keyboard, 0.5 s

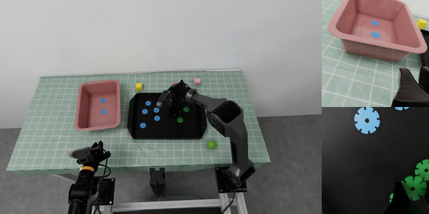R 66 883 463, -2 100 2, 49 -1 87, 32. L -289 799 260, -2 43 90, 96 -26 14, 18. Camera 932, -1 87 49, 100 1 0

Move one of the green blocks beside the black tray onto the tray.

R> a20 f29 s22 k1 l2 x7 L> x1
